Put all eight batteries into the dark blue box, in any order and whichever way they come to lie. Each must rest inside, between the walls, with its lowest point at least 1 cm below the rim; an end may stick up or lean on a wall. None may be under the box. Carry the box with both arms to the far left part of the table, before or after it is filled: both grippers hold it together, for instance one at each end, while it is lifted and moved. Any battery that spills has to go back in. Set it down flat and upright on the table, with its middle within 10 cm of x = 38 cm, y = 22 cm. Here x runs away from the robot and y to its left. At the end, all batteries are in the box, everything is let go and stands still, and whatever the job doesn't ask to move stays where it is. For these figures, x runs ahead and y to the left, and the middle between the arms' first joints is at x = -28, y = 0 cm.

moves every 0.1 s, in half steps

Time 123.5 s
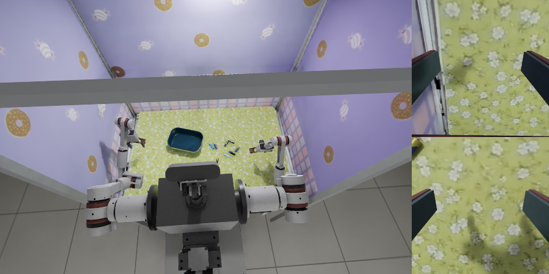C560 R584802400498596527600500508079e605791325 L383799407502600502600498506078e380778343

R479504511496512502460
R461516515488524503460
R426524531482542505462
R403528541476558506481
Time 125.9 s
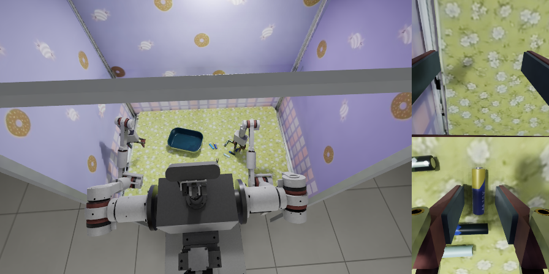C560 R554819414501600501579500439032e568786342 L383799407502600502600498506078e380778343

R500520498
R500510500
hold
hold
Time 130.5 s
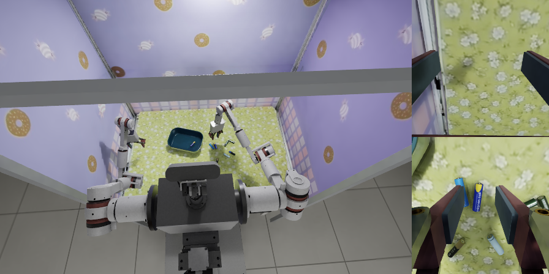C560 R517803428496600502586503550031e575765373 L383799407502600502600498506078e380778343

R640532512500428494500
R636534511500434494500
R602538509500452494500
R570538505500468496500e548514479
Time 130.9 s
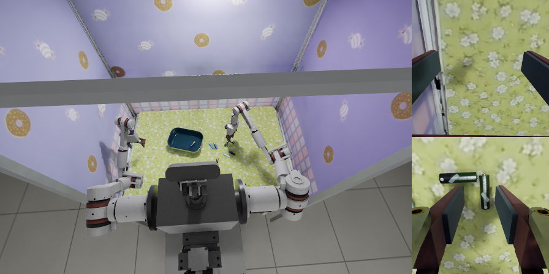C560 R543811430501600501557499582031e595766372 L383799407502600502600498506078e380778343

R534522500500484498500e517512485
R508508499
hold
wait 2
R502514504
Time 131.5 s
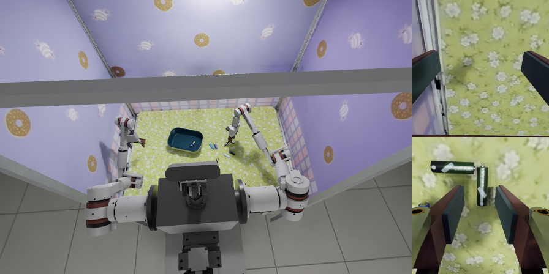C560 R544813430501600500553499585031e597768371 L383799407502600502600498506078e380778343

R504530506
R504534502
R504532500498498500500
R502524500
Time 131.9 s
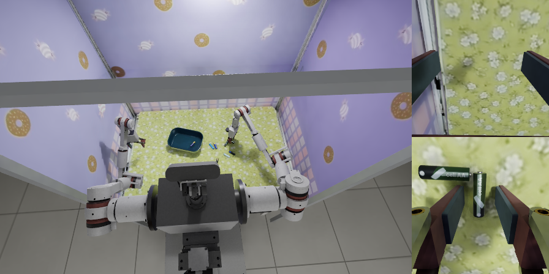C560 R544819431500600501552499585031e597769369 L383799407502600502600498506078e380778343

R502518500
R500510500
hold
hold
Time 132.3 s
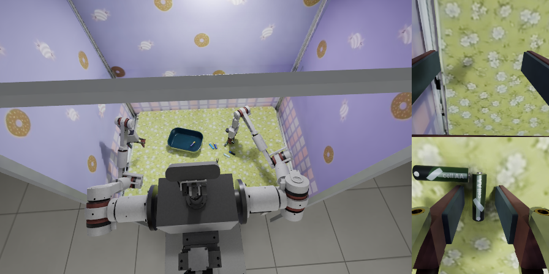C560 R544821431500600500552500585031e597770369 L383799407502600502600498506078e380778343

hold
R500500500500500500494
R500500500500500500494
R500500498500500500487
R500498500500500500487
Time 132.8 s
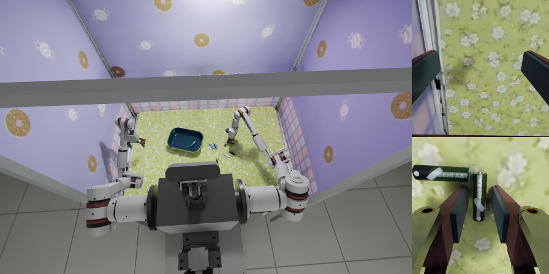C560 R544821431500600500552500585020e597770369 L383799407502600502600498506078e380778343

R500500500500500500487
R500500500500500500490
R486472499500500500492
R474446498500500500495
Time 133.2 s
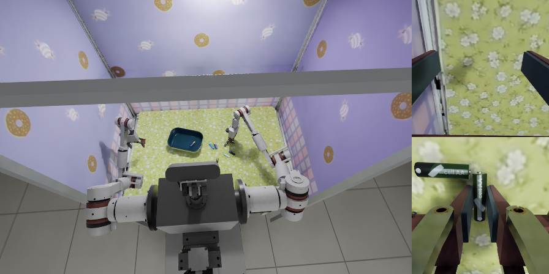C560 R544818431501600500553500585013e595769370 L383799407502600502600498506078e380778343

R428436501504500502495
R390434498506500504504
R368446495506498506500
R364458497508498507500e395488507
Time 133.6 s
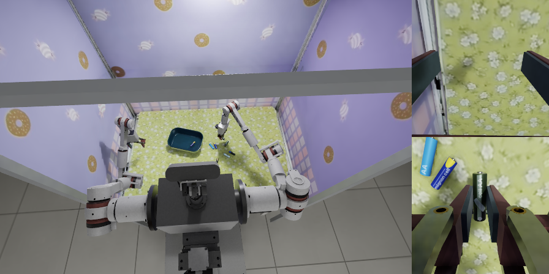C560 R522806431498600504553498585013e581765375 L383799407502600502600498506078e380778343

R360468494509498509500e392492495
R354474492509498511500
R358482492509498511500
R358488492509498509500
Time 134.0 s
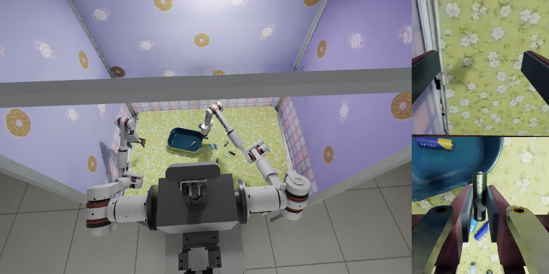C560 R492802430491599511553496585013e561762374 L383799407502600502600498506078e380778343

R360502492507500509500
R358510490507498509500
R390542490508498507500
R420570493506500506500
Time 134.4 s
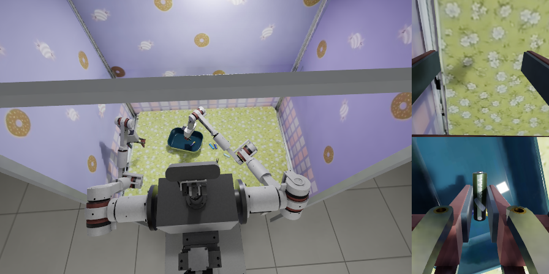C560 R465807429484597517552494585013e546759370 L383799407502600502600498506078e380778343

R460574493
R488564495500500500500
R500534496
R502510496
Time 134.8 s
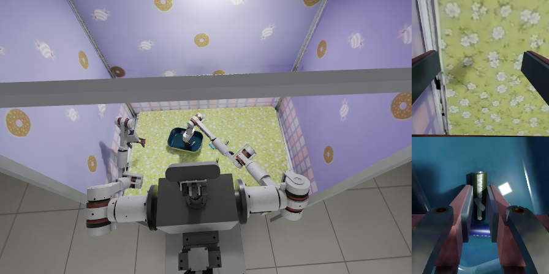C560 R463818428484597517553494584013e545763366 L383799407502600502600498506078e380778343

hold
hold
hold
R500498500500500500520
R500498500500500500520
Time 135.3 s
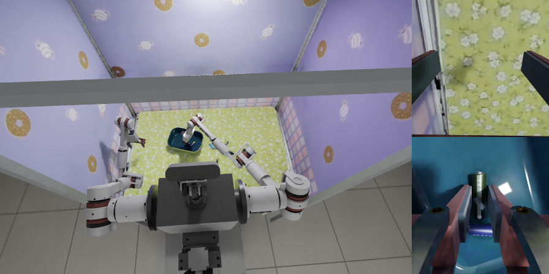C560 R463818428484597517553494584023e546763366 L383799407502600502600498506078e380778343

R508474499500500500516
R516450497
R553436490498500498500
R592434480496502496500
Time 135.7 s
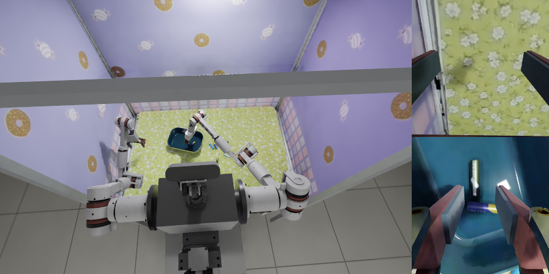C560 R470807426485598517553494585032e550763368 L383799407502600502600498506078e380778343

R614452478494502496500
R622472472492502493500
R628488473492504493500
R626494473492504493500
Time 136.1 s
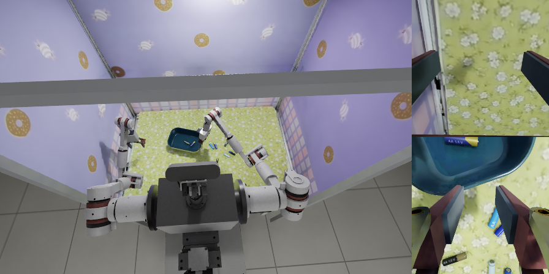C560 R496801420490599511554496584032e565768369 L383799407502600502600498506078e380778343

R628504471493502491500
R628508471493502491500
R628516471492504493500
R628522471492504493500
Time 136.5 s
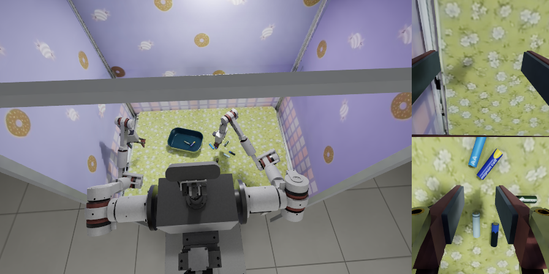C560 R523803413496600506555498583032e582773365 L383799407502600502600498506078e380778343

R622530472492502493500
R614536474494502494500
R582540480496504494500
R553542486496502496500
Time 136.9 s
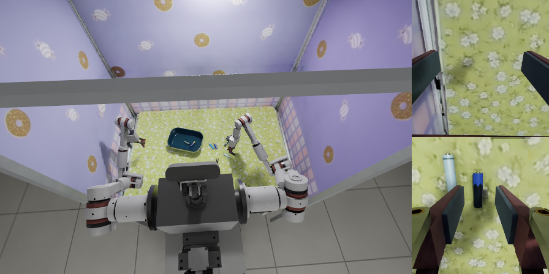C560 R544811408501600501557499582032e597778359 L383799407502600502600498506078e380778343

R526524494
R508508499
hold
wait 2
R498514500
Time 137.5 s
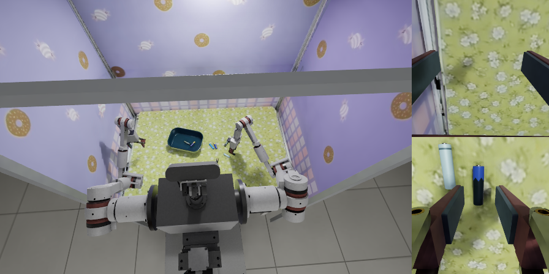C560 R545813408500600501556499583032e598779357 L383799407502600502600498506078e380778343

R496530500
R498534498
R500534498
R502526498
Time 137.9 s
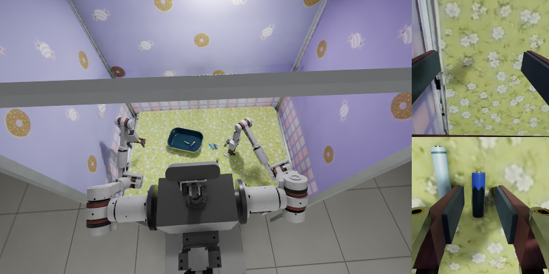C560 R544820408500600501556499583032e599780354 L383799407502600502600498506078e380778343

R504518496
R502510498
hold
hold
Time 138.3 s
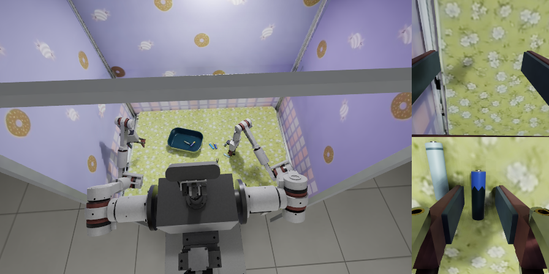C560 R544821408500600501556499583032e599781353 L383799407502600502600498506078e380778343

hold
R500500500500498500494
R500500500500498500494
R500500500500500500487
R500500500500500500487
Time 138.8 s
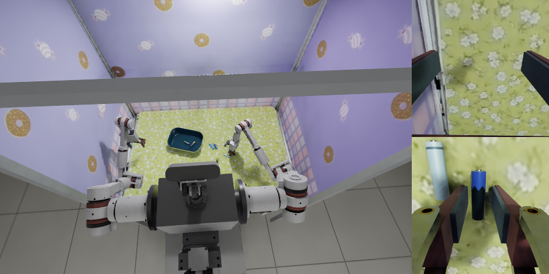C560 R544821407500600501555499583020e599781353 L383799407502600502600498506078e380778343

R500500500500500500487
R500500500500500500490
R488472503500500500492
R473446508500500500495
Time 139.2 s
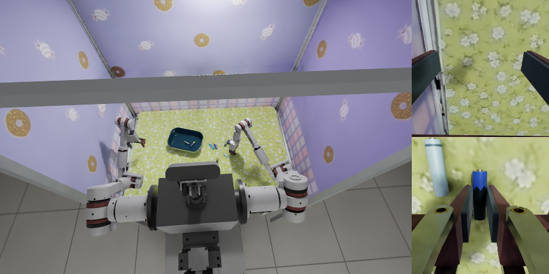C560 R545820407501600500556499583013e599780354 L383799407502600502600498506078e380778343

R432434525504500502495
R395432535506498504504
R375442539506498506500
R369452543508500507500
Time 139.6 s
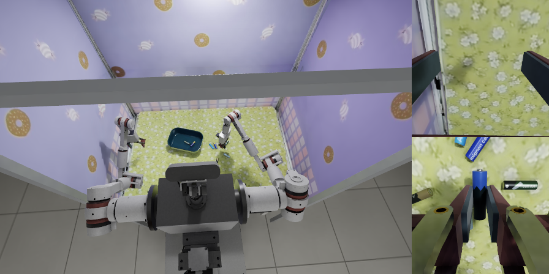C560 R523806415498600504556498583013e581773366 L383799407502600502600498506078e380778343

R367462541509498509500
R365470541509498509500
R365478539509500509500
R365482541509500509500
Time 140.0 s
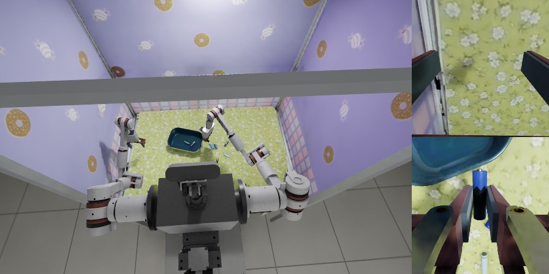C560 R498801423492599510556496582013e565766371 L383799407502600502600498506078e380778343

R367496539509498509500
R365506539509498509500e412462498
R394540529508500507500
R421568517506500506500
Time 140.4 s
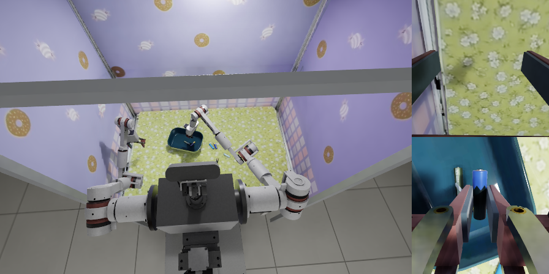C560 R469805433484597518556494583013e547759370 L383799407502600502600498506078e380778343

R460572503
R492562499
R500534498
R500510498
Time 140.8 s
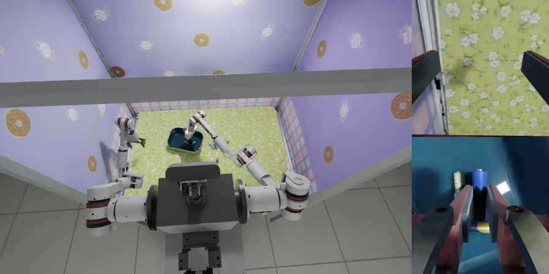C560 R466816433484597518557494582013e546762367 L383799407502600502600498506078e380778343

hold
hold
hold
R502500500500500500520
R502500500500500500520
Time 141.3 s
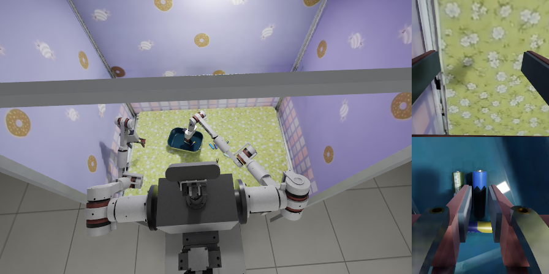C560 R467816433484597518556494582023e546762368 L383799407502600502600498506078e380778343

R506476498500506500516
R512450499498514500500
R552440498494536502500
R591440494492554501500
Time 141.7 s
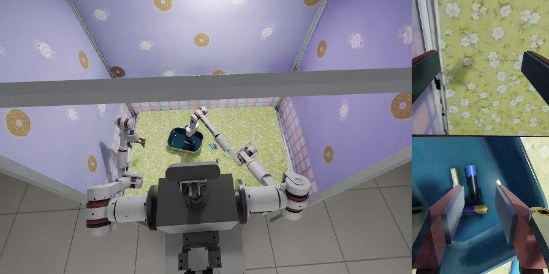C560 R474805432487597518571496570032e548761368 L383799407502600502600498506078e380778343

R615462494490564501500
R621484492488572501500
R625504491486578501500
R625512489486580501500e549530489
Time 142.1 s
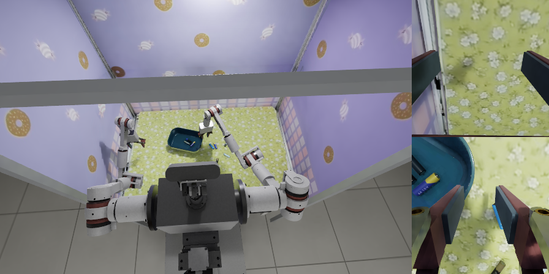C560 R499803430495599513598502521032e556767366 L383799407502600502600498506078e380778343

R625520489486580501500e553530488
R625524491486578499500
R617530488486570501500
R609534489488564501500
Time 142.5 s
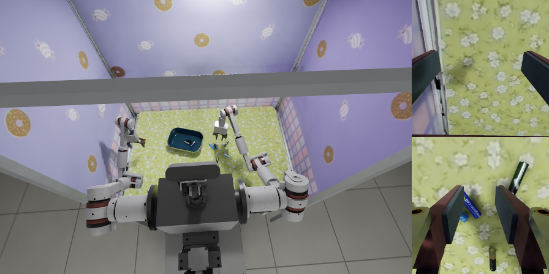C560 R524808427499600505594502465032e566773363 L383799407502600502600498506078e380778343

R585534492492548499500
R559530494494532500500
R528516496496516500500
R508506499
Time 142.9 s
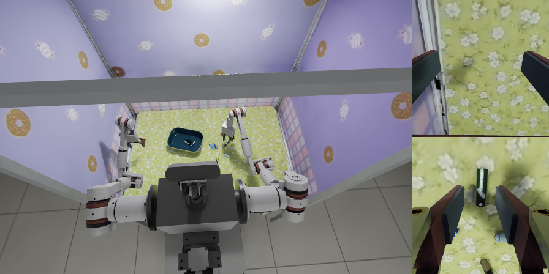C560 R535813426500600501585500447032e570776360 L383799407502600502600498506078e380778343

R502500500
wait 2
R502516498500502500500
R502534496500506500500
R502538494
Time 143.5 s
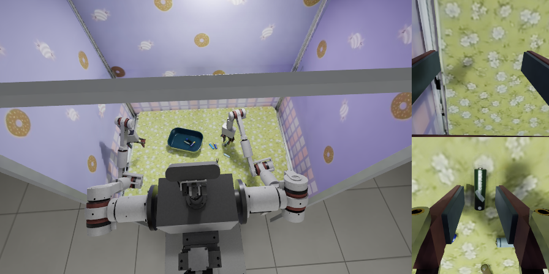C560 R535816426500600501584500445032e570778358 L383799407502600502600498506078e380778343

R502534496500504500500
R502526496
R502520496
R502510498
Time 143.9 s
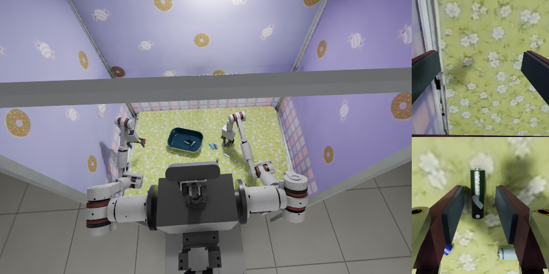C560 R535821425500600501583501444032e571779356 L383799407502600502600498506078e380778343

hold
hold
hold
R500500500500500500494
R500500500500500500494
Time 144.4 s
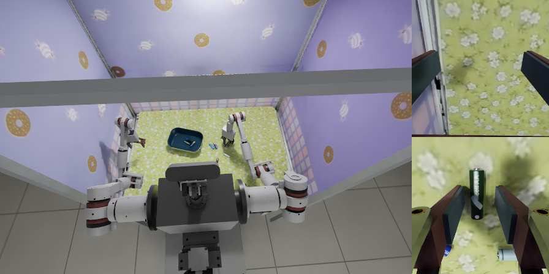C560 R535822425500600501583500444029e571779355 L383799407502600502600498506078e380778343

R500498500500500500487
R500498500500500500487
R500500500500500500487
R500500500500500500490
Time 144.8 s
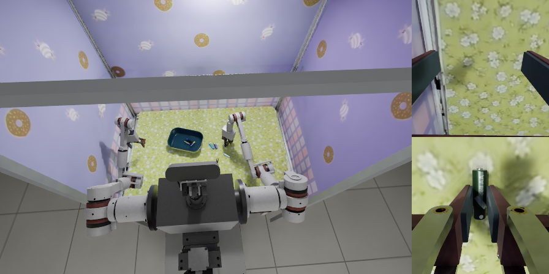C560 R535822425500600501583500444013e570779356 L383799407502600502600498506078e380778343

R488474499500500500492
R474450498500500500495
R432436497502500502495
R394432491502500502504
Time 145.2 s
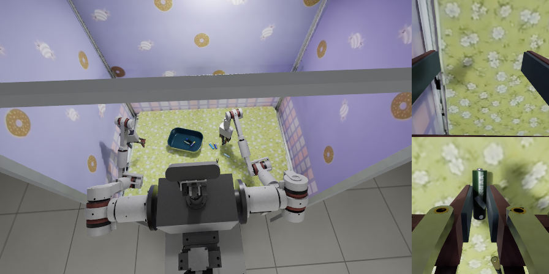C560 R527812425500600501582501442013e564775359 L383799407502600502600498506078e380778343

R374442489
R368452489
R365462487
R365470487502498502500
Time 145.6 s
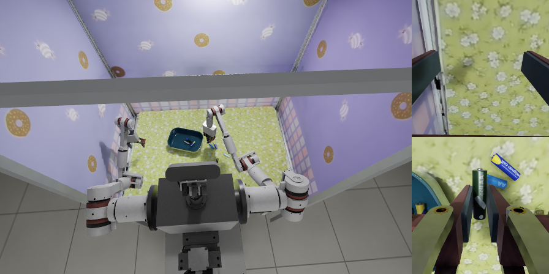C560 R504804422500600501582501442013e548768362 L383799407502600502600498506078e380778343

R367486485e439458508
R369500485502498502500e445456508
R415536488
R449568488
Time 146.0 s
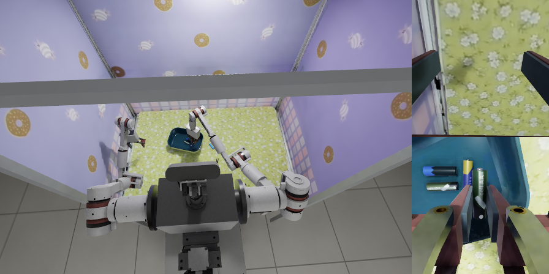C560 R476807420497600503583504444013e536760362 L383799407502600502600498506078e380778343

R481572489500500500500
R501560492e526524496
R506532494e524514506
R510510503
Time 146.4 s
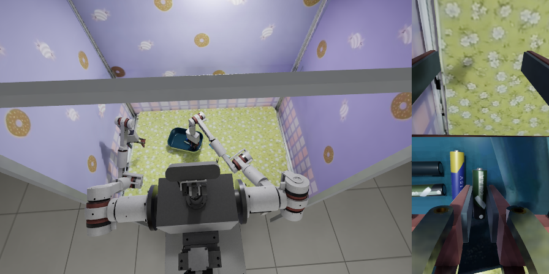C560 R477818418498600503582503443013e539764360 L383799407502600502600498506078e380778343

hold
hold
hold
R500498500500500500520
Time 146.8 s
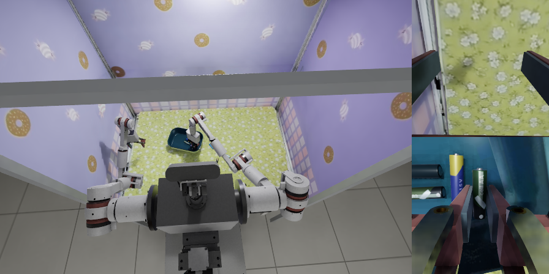C560 R477818418498600503582503443013e539764360 L383799407502600502600498506078e380778343

R500496500500500500520
R496472502500492500516
R492448503500484500500e506476532
R510430499500464500500e523478542
